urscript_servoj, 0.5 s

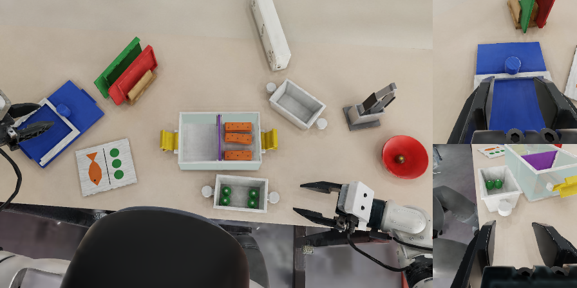R joints -13 -73 45 18 58 -41 66, 198 -164 46, 12 91 -39, 99 -13 0, 40. L joints -12 67 5 41 -31 0 -72, 272 345 53, 64 -50 -59, -61 -79 0, 41. Camera 76 -27 682, 30 5 -95, 17 -99 0
servoj([-0.2226, -1.2778, 0.7924, 0.3178, 1.0191, -0.7172, 1.1485]) # right
rq_move(127) # right
servoj([-0.2126, 1.1720, 0.0954, 0.7187, -0.5441, 0.0062, -1.2497]) # left
rq_move(124) # left

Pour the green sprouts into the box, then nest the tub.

servoj([-0.1874, -1.2517, 0.7133, 0.2926, 0.9679, -0.6737, 1.1779]) # right
rq_move(128) # right
rq_move(123) # left
